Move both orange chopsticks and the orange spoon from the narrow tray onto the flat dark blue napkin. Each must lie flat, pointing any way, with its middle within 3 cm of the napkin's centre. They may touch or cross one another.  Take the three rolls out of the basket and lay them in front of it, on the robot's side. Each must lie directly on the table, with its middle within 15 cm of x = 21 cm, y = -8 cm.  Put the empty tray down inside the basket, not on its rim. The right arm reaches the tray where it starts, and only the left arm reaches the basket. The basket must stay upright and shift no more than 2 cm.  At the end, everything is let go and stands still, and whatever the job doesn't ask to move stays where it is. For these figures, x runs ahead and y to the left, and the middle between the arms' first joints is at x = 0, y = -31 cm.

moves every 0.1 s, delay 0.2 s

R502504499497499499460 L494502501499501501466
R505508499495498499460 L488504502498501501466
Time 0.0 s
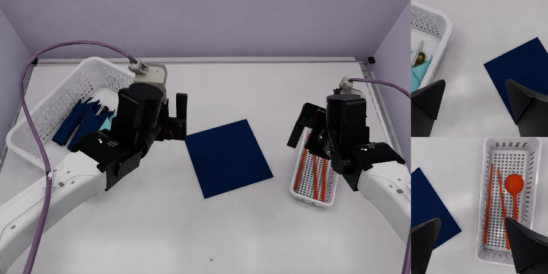C560 R565671344509569571594518471080 L474656351516550585599493486082

R511519498488495497460 L471510505495503503475
R517527498482492496472 L456515507492505505500
R521528498479490495477 L438521509489508507500
R520525499480488495489 L429523509487511508500
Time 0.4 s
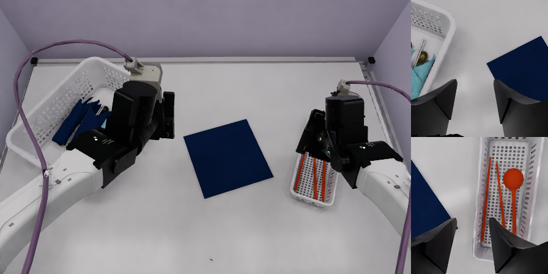C560 R567678342508577563595513471031 L467658354515554583599494486052

R516518498483488495500 L426527508485514508500
R513514498485489496500 L427530508484516509500
R510508499489491496500 L432531510483518508500
R508504501492493497500 L435528512485519508500
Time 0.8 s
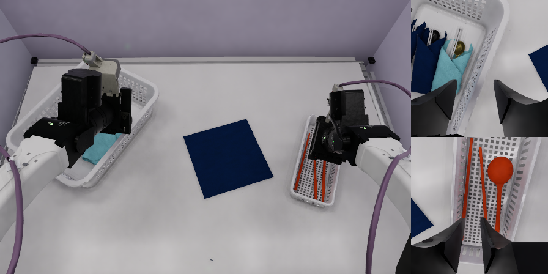C560 R573688341507588547597504477021 L439667358511567574599499486052

R506500501495495498500 L440525511487519507500
R505497503497496498500 L444524510488518506500
R504495504499497499500 L453523508489517505500
R504494505 L459521507490515504500
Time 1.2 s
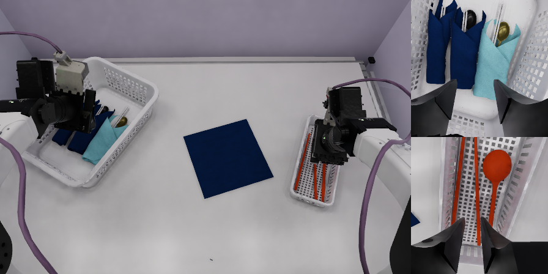C560 R574691340507592539598500482021 L413678362513580559597503475052

R503493506 L470519504492513503500
R503493506 L477516503494512502500
R503493506 L487512502497510501500
R503493507 L493509503498508500500
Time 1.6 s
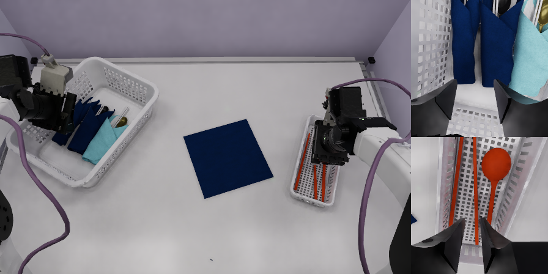C560 R575691340507592538599500483021 L402685364513585551595504468052

R502494506 L498504503500506500500
R501496504 L501502504501505499500
L502499504501504499500
L502498504501503498500
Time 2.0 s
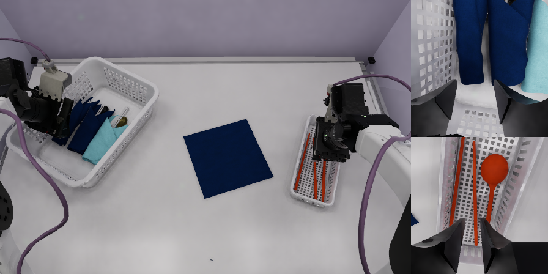C560 R575689342507591540599500484021 L400689364514586548593505464052

L502498504501503498500
L502497504501503498500
L501497504502503498500
L501496504502502498500
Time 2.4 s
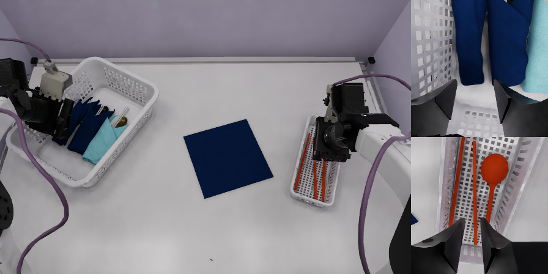C560 R575689341506592539599500484021 L400689364515587548593505463052

L501496504
L501497503
L502498502
hold
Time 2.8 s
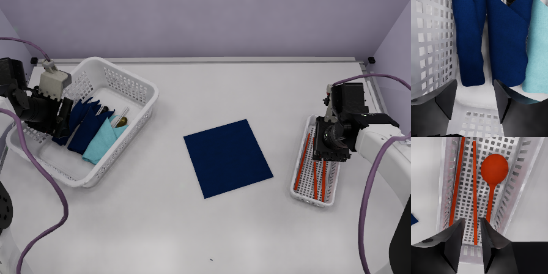C560 R575689341506592539599500484021 L400688365517586549592504462052

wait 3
R501504504502500500500 L496503500501500501500
R501507508504500500500 L492505501503500501500
R501516509504500500500 L488515500503500502500
R501524508504500500500 L486525497503499501500
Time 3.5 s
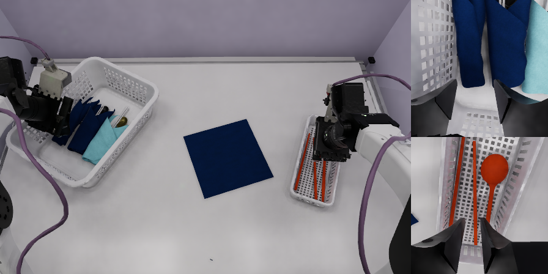C560 R575689342506592540599500484021 L400688365517585549592504461052

R501529501 L490531495
R501530496499500500500 L495531496500499500500
R501524496 L498525499
R501519498 L499520500
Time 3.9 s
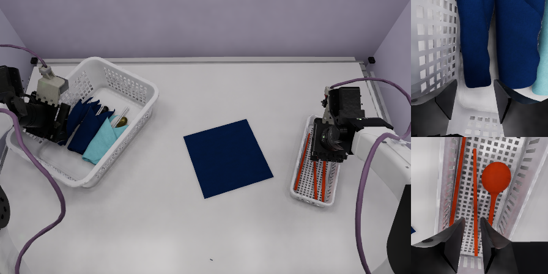C560 R575695343507591541599500484021 L396695363516585550593504462052

R501517497 L500517498500500500500
R500515496500500500500 L500514498
R500514496 L500513497
R500513495499500500500 L500512496
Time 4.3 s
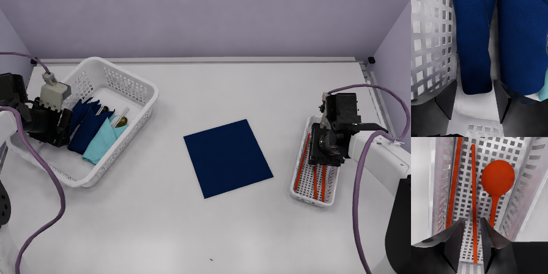C560 R575699343507591541599500484021 L396699363516585549593504462052

R500511494 L500510496
R500510494 L500508497
R500509495 L500507498
R500508495 L500507497
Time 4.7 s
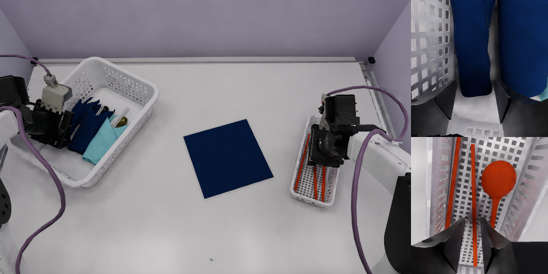C560 R575700343507591540599500484021 L396700363516585549593504462052

R500508495 L500506497
R500508495 L500503499
R500507495
R500504498
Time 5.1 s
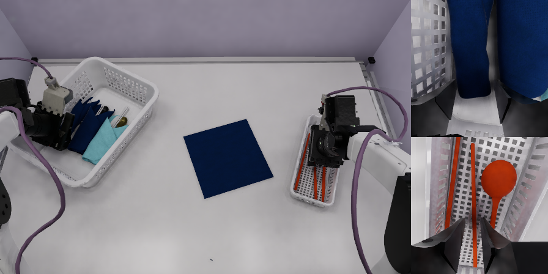C560 R575701342507591540599500484021 L397702362517585550593504462052

hold
L499501499
hold
hold
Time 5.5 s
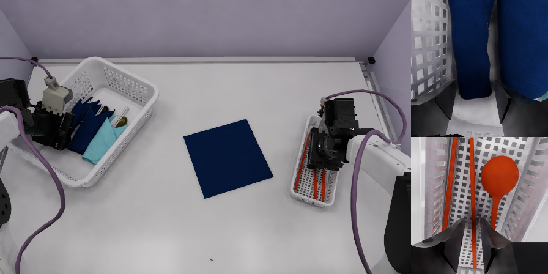C560 R575702342507591540599500484021 L397702362517585550593504462052

hold
L500501499
L500501499
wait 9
R500502499
R500504499
R500504499 L499500499
R500503499
R500503499499500500479 L499500499499500500460
R500503499499500500479 L500499499499500500460
R499503499499500500488 L499499499499500500460
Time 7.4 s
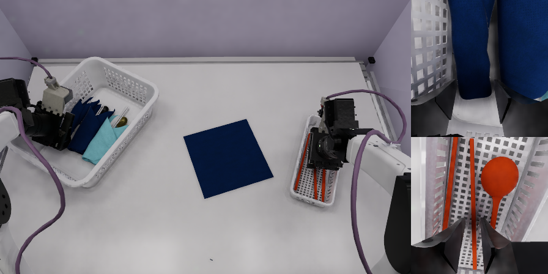C560 R576702342507591540599499484012 L397702362517585550593504462041

R499503498 L499499499499500500461
R499503498 L499499499499500500461
R499503498 L499499499499500500461
R499500498 L500493498
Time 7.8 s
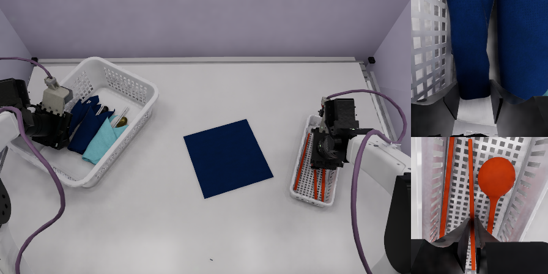C560 R576702342508591540599499483005 L397702362517585550592504462039

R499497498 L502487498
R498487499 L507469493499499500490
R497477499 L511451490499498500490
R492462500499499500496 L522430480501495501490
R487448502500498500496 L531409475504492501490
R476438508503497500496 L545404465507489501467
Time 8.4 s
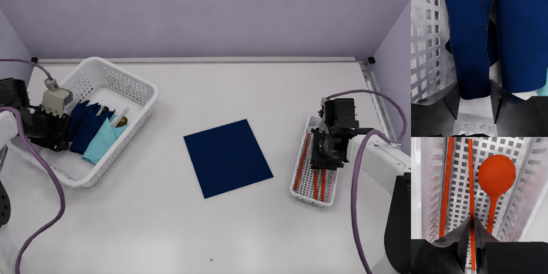C560 R576701340507592538599499484005 L397699357516589544593501464033

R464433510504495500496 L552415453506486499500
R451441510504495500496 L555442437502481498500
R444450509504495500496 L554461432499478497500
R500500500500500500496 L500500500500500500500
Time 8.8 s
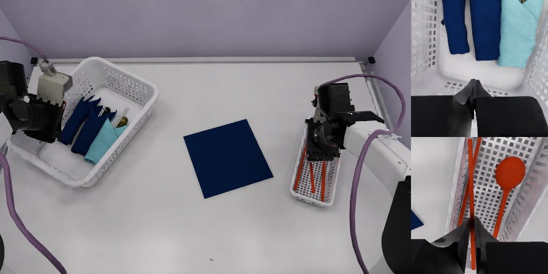C560 R566689344503593538600500491005 L412671346510585552595507471000

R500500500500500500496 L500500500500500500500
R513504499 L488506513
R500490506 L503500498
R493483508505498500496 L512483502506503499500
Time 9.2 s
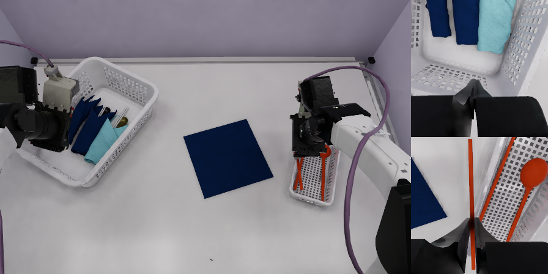C560 R563690343502594535600501492005 L414674340507588546597505476000

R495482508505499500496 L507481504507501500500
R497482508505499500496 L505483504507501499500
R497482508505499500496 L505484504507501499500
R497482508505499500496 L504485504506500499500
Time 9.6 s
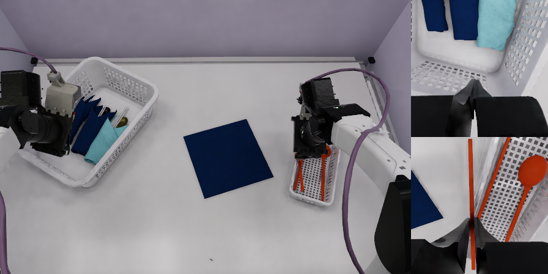C560 R562691343502594535600501493005 L416673340508588546597505474000

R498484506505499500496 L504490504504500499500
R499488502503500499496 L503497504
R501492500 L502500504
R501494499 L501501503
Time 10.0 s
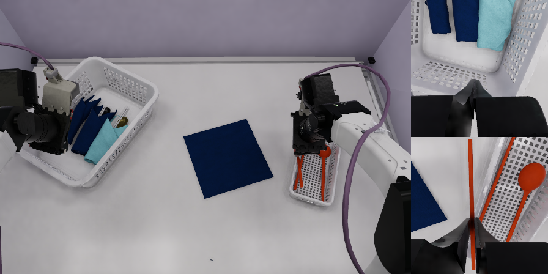C560 R561688345501593538600501493005 L416669340508586550596507474000

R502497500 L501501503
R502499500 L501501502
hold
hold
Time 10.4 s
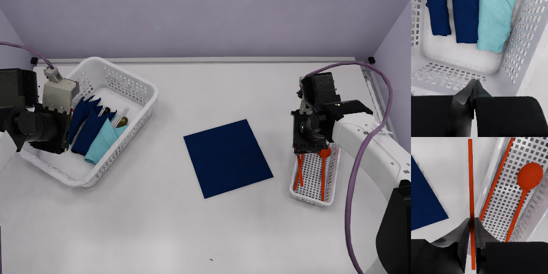C560 R561686345502592539600501494005 L416669340508586551596506475000

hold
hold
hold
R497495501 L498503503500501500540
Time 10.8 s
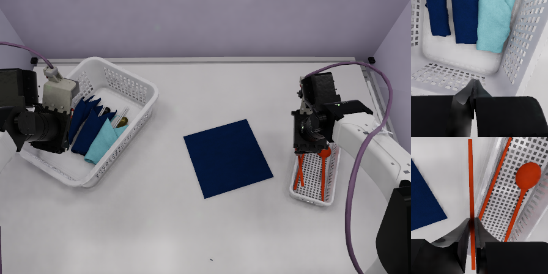C560 R561686345502592539600500493005 L417669340508586551597506475000

R495490501 L496505505500501500540
R478486503500497501496 L491509512500501500540
R463485505500496501496 L486513517500501500514
R440492506499494501496 L479518526500502499510
R426502508498493500496 L473521532
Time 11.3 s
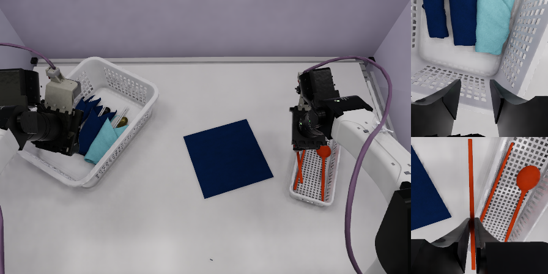C560 R556681347501591541600500497005 L417672342510586550596504474047

R424521507495494499496 L471521536502503499500
R429533506494496498496 L473520535502504499500
R445542505494499498496 L477516532503505499500
R457544506496500498496 L478514529503505499500
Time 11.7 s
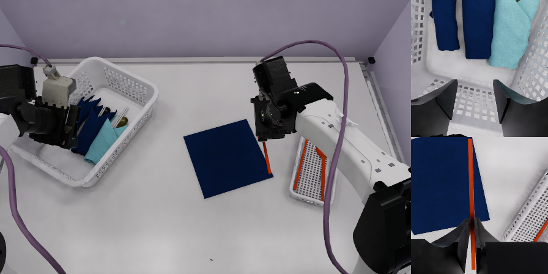C560 R530679350494590543599501510005 L409681352512587548597501475051

R472546506497501499496 L481511524503505500500
R480546508 L483510521502504500500
R487540509 L486507516502504500500
R492537508501503501496 L488505513501503500500
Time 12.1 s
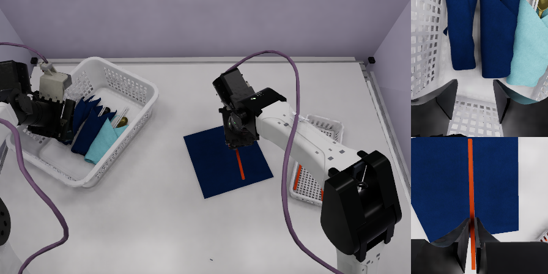C560 R518689350495592539599500514005 L403687360514586548596500473051

R496533505 L490503509501503500500
R499533502 L491502507
R500532500 L493502503
R501531499498502499496 L494501502
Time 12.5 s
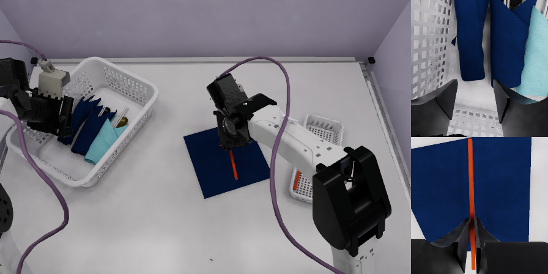C560 R516693353494591542599501513005 L401688363515586549596499471051

R502528498498502499496 L494500501
R502526497497502498496 L494499500
R502524497497502498496 L494499500
R502524497497502498496 L494500499
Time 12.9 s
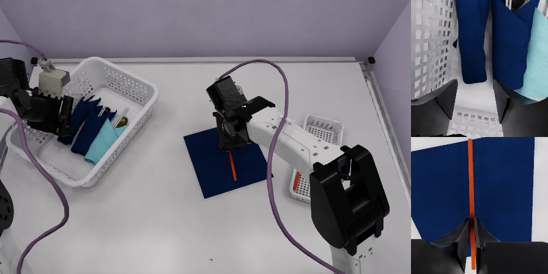C560 R516695353494590542599501513005 L401689364516586549596499471051

R502523497497502499496 L495500499
R502521497497501499496 L496500499
R502514497 L498500499
R501505500
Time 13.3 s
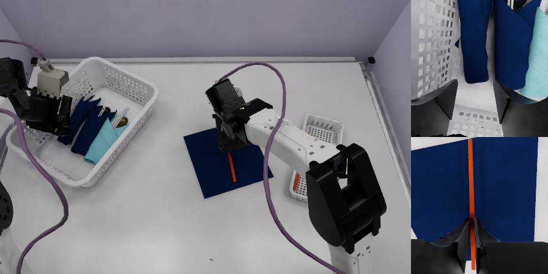C560 R516699352495591540599500512005 L400689364515586549595500470051

hold
R500497501
R500498500
R501498499
